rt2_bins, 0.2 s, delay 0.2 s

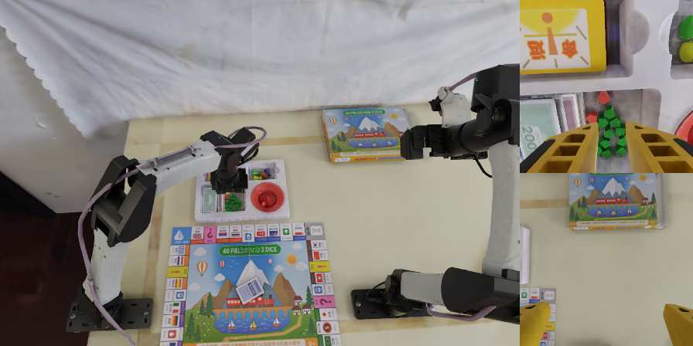R 268 -395 320, 47 0 -88, 0 -100 -1, 94. L 327 52 46, 11 -3 -99, 0 -100 3, 21. Camera -116 -10 874, 51 -2 -86, -4 -100 0

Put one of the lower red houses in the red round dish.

0 128 128 128 128 128 128 0 129 128 126 127 127 128 195
